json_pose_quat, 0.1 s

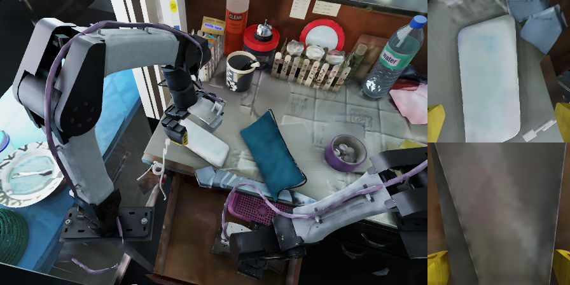R -43 50 -122, 9 23 -97, 94 -34 1, 79. L 221 188 87, -21 -24 -95, -79 62 3, 94. Camera -190 165 651, 54 -3 -84, -3 -100 2
{"right": {"position": [-0.043, 0.050, -0.122], "rotation": [0.070, -0.812, -0.569, -0.105], "gripper": 0.079}, "left": {"position": [0.221, 0.188, 0.087], "rotation": [0.150, 0.435, -0.886, 0.059], "gripper": 0.094}}

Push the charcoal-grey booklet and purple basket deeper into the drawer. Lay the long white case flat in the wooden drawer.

{"right": {"position": [-0.048, 0.033, -0.109], "rotation": [0.012, -0.805, -0.572, -0.153], "gripper": 0.080}, "left": {"position": [0.214, 0.179, 0.043], "rotation": [0.120, 0.445, -0.887, 0.037]}}
